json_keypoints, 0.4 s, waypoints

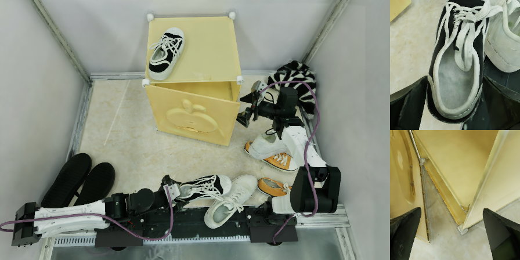R 386 -184 237, 49 85 -20, 87 -50 1, 86. L 81 45 127, 36 -87 -33, -93 -36 -5, 70. Camera -113 4 996, 47 -1 -88, -3 -100 0
{"right": {"points": [327.2, -285.8, 261.3, 340.6, -157.7, 236.3, 432.1, -210.8, 237.4]}, "left": {"points": [38.4, 149.5, 167.0, 39.2, 28.3, 125.1, 123.0, 60.8, 129.5]}}

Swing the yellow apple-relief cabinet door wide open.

{"right": {"points": [310.4, -278.0, 253.9, 325.3, -150.3, 228.0, 415.8, -205.1, 225.7]}, "left": {"points": [29.6, 139.5, 192.6, 49.6, 22.0, 164.1, 95.6, 39.6, 166.5]}}
